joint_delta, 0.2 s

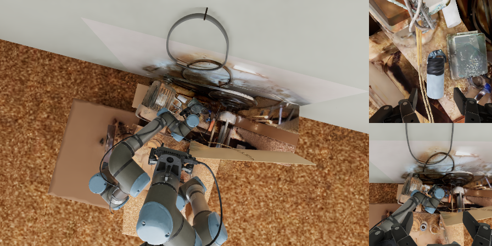R joints -43 -80 -41 -129 70 42, 379 -175 821, 49 -1 -87, 1 -100 2, 88. L joints -122 -131 -86 -50 93 -82, 540 -225 94, 9 2 -100, 77 -64 6, 66. Camera 443 -186 1488, 4 0 -100, 24 -97 1

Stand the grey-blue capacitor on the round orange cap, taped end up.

L529445645301456521499
